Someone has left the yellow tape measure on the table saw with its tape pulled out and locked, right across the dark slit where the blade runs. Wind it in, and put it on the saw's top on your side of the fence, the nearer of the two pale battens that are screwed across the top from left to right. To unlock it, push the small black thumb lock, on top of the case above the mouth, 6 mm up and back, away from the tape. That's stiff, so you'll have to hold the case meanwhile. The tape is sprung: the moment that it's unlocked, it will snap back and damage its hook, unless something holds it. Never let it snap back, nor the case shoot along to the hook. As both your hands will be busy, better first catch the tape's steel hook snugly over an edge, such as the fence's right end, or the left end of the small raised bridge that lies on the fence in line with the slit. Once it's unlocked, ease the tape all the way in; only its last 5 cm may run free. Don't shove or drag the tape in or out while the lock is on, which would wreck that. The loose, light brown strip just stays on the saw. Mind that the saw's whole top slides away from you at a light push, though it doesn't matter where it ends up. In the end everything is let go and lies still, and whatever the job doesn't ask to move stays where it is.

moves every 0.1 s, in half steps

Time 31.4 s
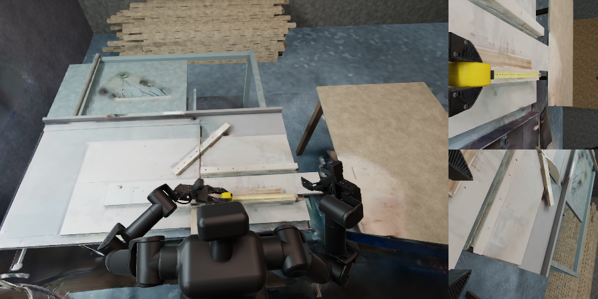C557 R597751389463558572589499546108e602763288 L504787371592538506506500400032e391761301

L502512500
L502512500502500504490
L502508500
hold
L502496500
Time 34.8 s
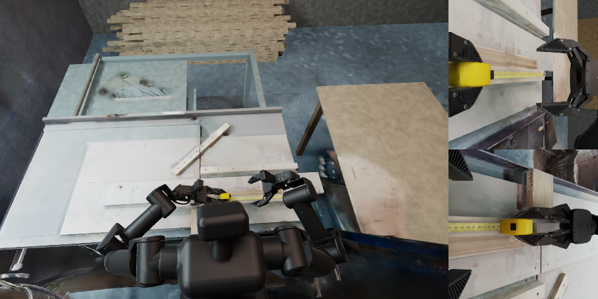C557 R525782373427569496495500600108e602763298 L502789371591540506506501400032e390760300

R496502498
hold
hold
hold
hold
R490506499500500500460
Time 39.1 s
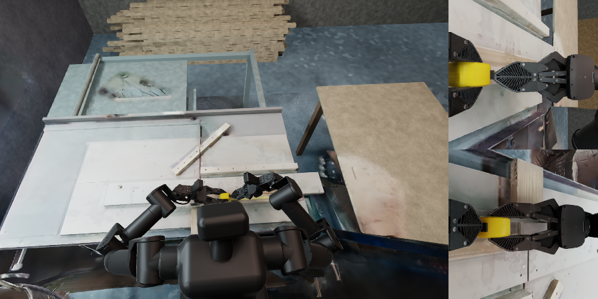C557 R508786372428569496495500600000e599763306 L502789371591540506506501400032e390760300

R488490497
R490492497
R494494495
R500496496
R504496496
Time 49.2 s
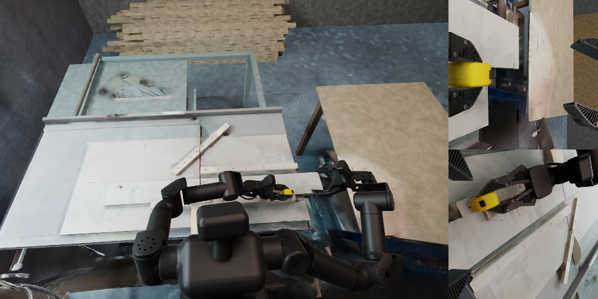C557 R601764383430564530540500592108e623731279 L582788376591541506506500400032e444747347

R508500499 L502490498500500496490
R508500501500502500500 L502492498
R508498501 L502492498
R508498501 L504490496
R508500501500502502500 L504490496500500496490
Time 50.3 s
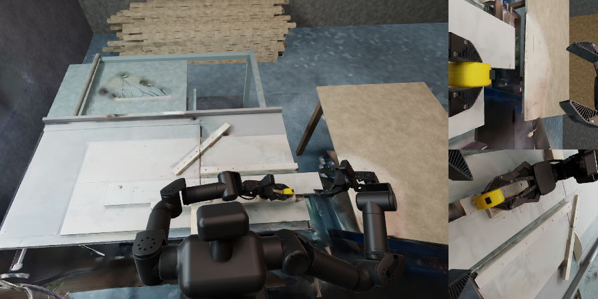C557 R604764384430564531541500591108e623730279 L582786376592538506506500400032e442748347

hold
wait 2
L484500480500490500490
L468502463500480500490
L457506446498478500490
L457504444498478498490
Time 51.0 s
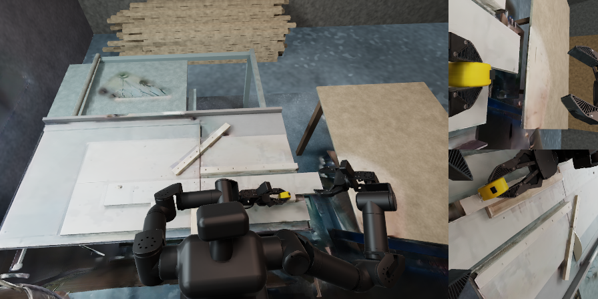C557 R604764384430564531541500591108e623730279 L576786370590538520521502402032e435752343

L458506442498478498490
L458510442498478500490
L461524446496484500490
L468534455496490500490
L478530474498494502490
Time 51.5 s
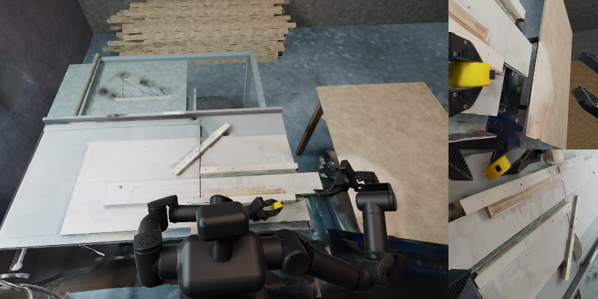C557 R604764384430564531541500591108e623730279 L567789360587537534536501407032e427760335

L489528485
L492530495e494518479
L490536495e494518477
L494524497
L496518500
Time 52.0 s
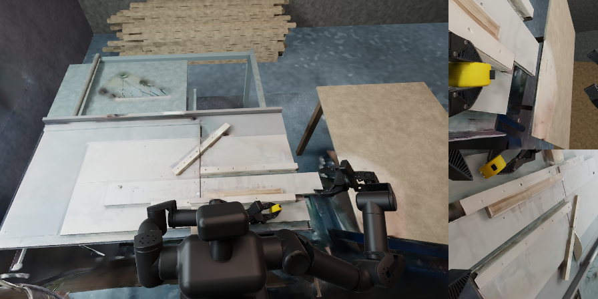C557 R604764384430564531541500591108e623730279 L566795358586537534537500407032e426763331

L496520500
L496522498
L496518498
L496516498
L496520500
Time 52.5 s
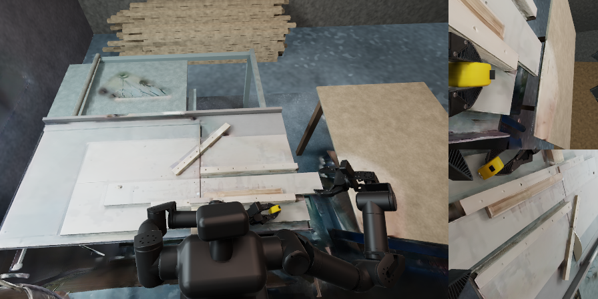C557 R604764384430564531541500591108e623730279 L565798358586537534537500407032e426764330

L496518500
L496512498
L498506498
L498506498
L498506498
L498506498
hold
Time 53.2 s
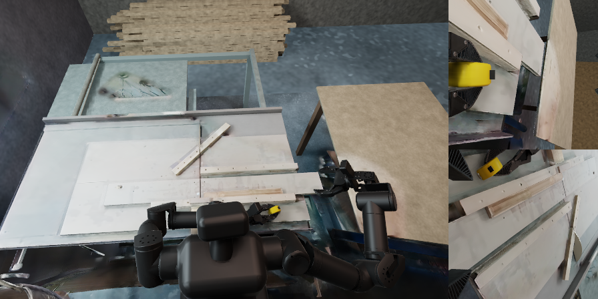C557 R604764384430564531541500591108e623730279 L565800358586537534537500407032e425764330

hold
hold
L500500500500500500520
L500500500500500500520
L500500500500500500518
L500500500500500500508
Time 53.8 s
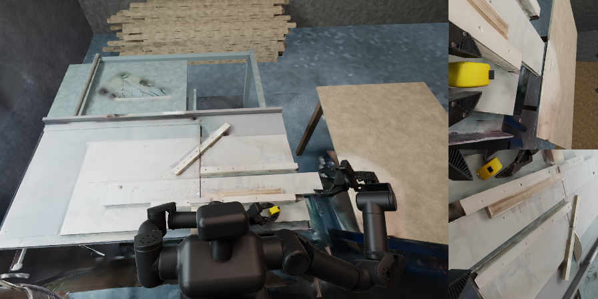C557 R604764384430564531541500591108e623730279 L565800358586537534537500407050e425764330

hold
hold
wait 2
L486478495
L475454491
L469438493502500500506
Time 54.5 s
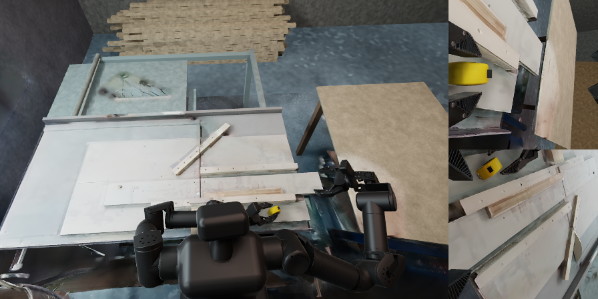C557 R604764384430564531541500591108e623730279 L562794356586538534537500407051e422763331

L471436491502500500506
L471438489500500498535
L471438491500500498532e472490497
L480464496502500500524e484498496
L494484499500498500509
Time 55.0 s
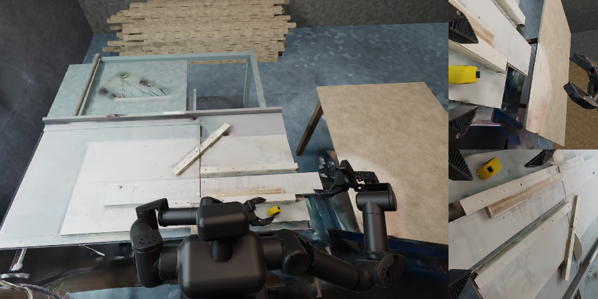C557 R604764384430564531541500591108e623730279 L556782354586537534537500407086e416760331

hold
hold
hold
hold
hold
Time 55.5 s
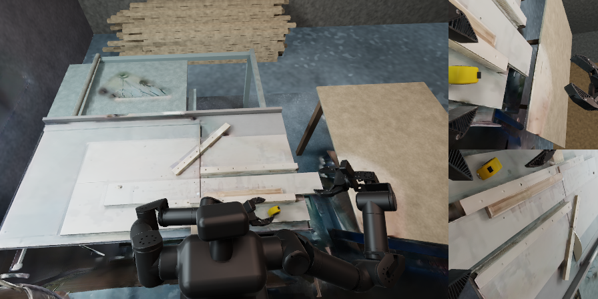C557 R604764384430564531541500591108e623730279 L556782354586538534537500407086e416760331

hold
hold
hold
hold
hold
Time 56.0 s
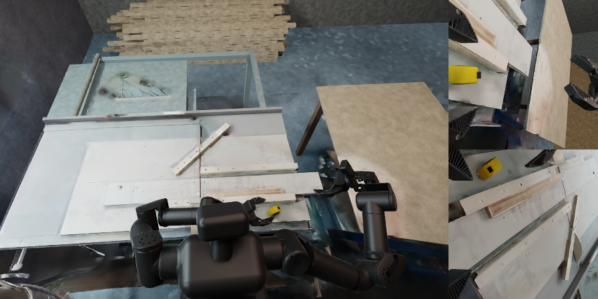C557 R604764384430564531541500591108e623730279 L556782354586538535537500407086e416760331

hold
hold
hold
hold
hold
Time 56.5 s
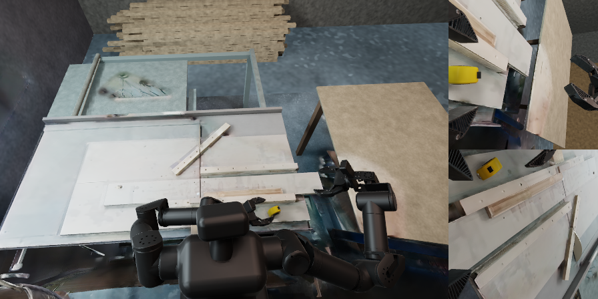C557 R604764384430564531541500591108e623730279 L556782354586538535537500407086e416760331

done
